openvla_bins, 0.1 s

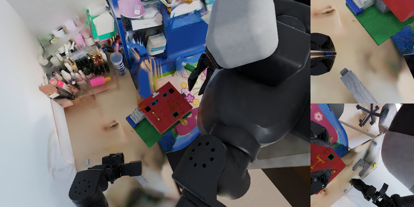R 174 -53 862, -43 89 17, -86 -33 -40, 46. L -149 250 896, 14 6 99, 10 99 -7, 7. Camera 1000, 0 -34 -94

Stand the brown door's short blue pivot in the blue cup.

116 121 125 143 130 116 132 139 112 127 136 136 133 0
